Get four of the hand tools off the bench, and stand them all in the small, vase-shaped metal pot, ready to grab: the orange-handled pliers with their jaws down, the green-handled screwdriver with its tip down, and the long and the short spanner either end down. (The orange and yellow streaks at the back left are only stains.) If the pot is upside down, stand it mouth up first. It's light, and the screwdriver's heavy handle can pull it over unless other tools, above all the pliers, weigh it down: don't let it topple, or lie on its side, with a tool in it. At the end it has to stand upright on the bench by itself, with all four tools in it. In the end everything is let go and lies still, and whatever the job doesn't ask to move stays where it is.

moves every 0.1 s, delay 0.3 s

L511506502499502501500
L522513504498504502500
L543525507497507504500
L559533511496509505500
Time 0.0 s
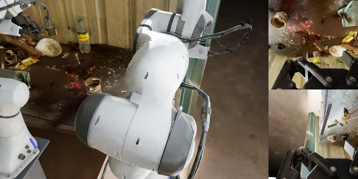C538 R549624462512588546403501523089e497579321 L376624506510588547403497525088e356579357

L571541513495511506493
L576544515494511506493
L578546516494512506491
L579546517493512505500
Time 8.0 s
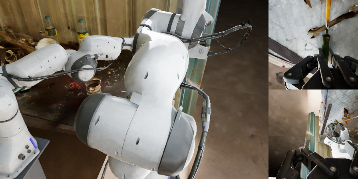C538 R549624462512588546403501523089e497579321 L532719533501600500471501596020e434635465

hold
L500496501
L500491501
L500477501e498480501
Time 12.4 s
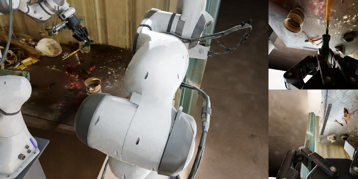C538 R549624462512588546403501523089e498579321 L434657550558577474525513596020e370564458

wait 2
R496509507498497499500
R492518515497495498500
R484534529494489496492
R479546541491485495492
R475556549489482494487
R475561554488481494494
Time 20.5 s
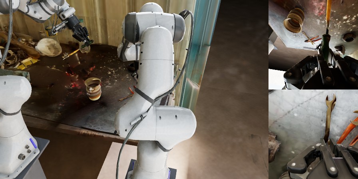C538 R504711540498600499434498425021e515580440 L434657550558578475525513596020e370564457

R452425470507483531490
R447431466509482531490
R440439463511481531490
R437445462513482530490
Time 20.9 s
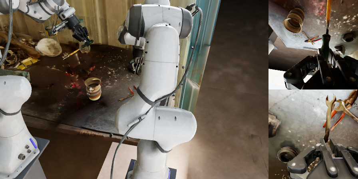C538 R491689537472596501446485417021e518572431 L434657550558578475525513596020e370564457

R433452461515483530490
R433458461516485530490
R433464461518486529490
R433469462519488528490
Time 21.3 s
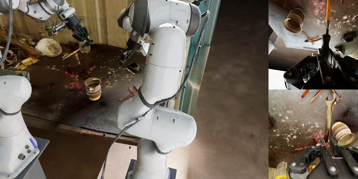C538 R472674530444583502465478409021e520566423 L434657550558578475525513596020e370564457

R434476463520489528490
R434481463521491527490
R447489469519494523490
R459494475516496518490
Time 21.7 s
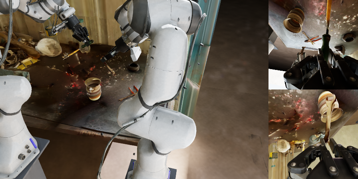C538 R448664520420560503485484402021e519563418 L434657550558578475525513596020e370564457

R480498485511499511490
R494499494508500506490
R503499499506501503490
R506499501504502502490
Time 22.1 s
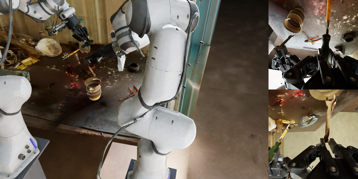C538 R431661511409541503494495400021e517562418 L434657550558578475525513596020e370564457

R506499501504502502490
R506499500503502501490
R505500499503502501490
R504501498
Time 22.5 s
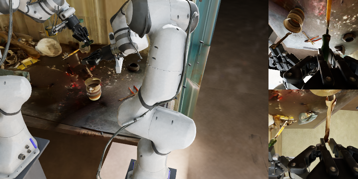C538 R430661511408539504494498400021e518562418 L434657550558578475525513596020e370564457

R502500498
R501500498
hold
hold
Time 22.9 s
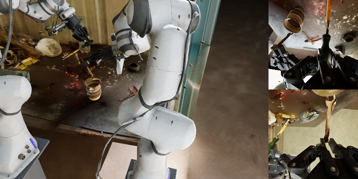C538 R431662511407537506493500400021e518562418 L434657550558578475525513596020e370564457

hold
hold
hold
hold
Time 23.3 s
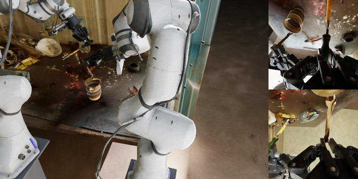C538 R431661511407537506493500400021e518562417 L434657550558578475525513596020e370564457

hold
hold
hold
R500505502
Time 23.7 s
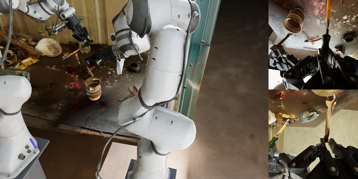C538 R431661511408537507493500400021e518562417 L434657550558578475525513596020e370564457

R499509502500500501490
R499519502
R499528503500500502490
R500538504
R500544505
R500546505
R499546505
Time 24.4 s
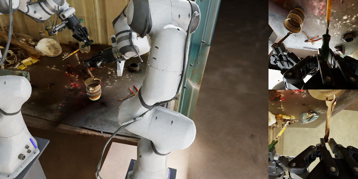C538 R432666510408538507493500400021e519563419 L434657550558578475525513596020e370564457

R498543506
R497541508
R495537509
R495534510
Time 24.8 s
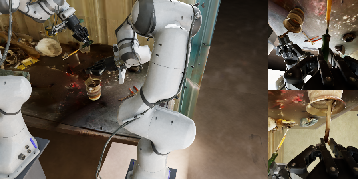C538 R434679509407537507493499400021e522569427 L434657550558578475525513596020e370564457

R494531510
R494529510
R494525509
R494522508
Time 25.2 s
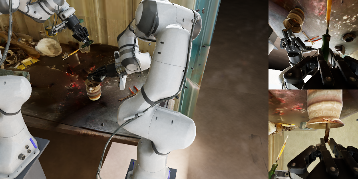C538 R435686509407537507493499400021e524573432 L434657550558578475525513596020e370564457

R494517508501499501515
R494513508501499501515
R495510507502499500515
R495509506502499500508
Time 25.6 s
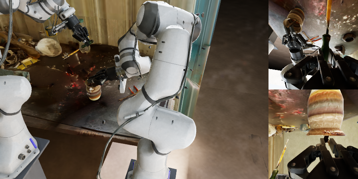C538 R434691510407536507492499400024e525576435 L434657550558578475525513596020e370564457

R495509505
R495510505
R496509505
R497508504
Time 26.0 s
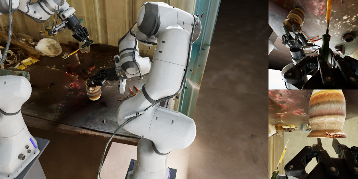C538 R434691510407536507493500400036e525577436 L434657550558578475525513596020e370564457

R499505502
R500502501
hold
R501498500
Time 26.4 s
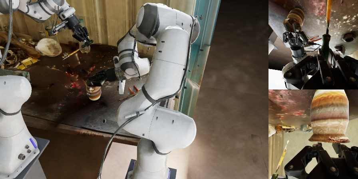C538 R433693511407536507493501400036e525578438 L434657550558578475525513596020e370564457

R501498499
R501498498
R501498498
R501498498
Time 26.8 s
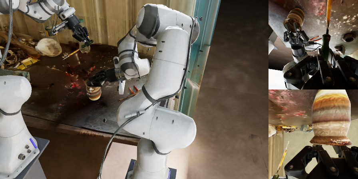C538 R433694512407535507493501400036e525579438 L434657550558578475525513596020e370564457

R501498498
R501498498
R501498498
R501498498
R501499498
R501499497
R500499497
R500500497
R500500497
R500500498
hold
R506496499
R512492498
